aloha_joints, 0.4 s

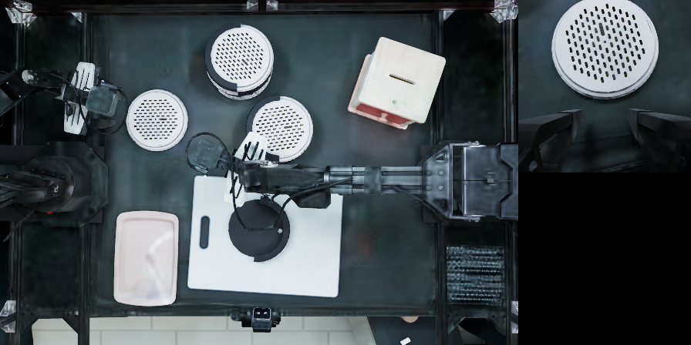R joints -1 25 0 -14 43 30, 45 61 63, 16 36 -92, -93 38 -1, 6. L joints 78 -16 59 -30 50 109, 176 347 42, -8 -39 -92, -98 22 -1, 50. Camera 2 -5 867, 3 1 -100, 0 -100 -1
[1.355, -0.283, 1.031, -0.522, 0.868, 1.907, 0.81, -0.019, 0.430, -0.001, -0.243, 0.748, 0.527, 0.10]

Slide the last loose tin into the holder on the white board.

[1.355, -0.283, 1.031, -0.522, 0.868, 1.907, 0.82, -0.096, 0.516, -0.139, -0.212, 0.697, 0.402, 0.07]
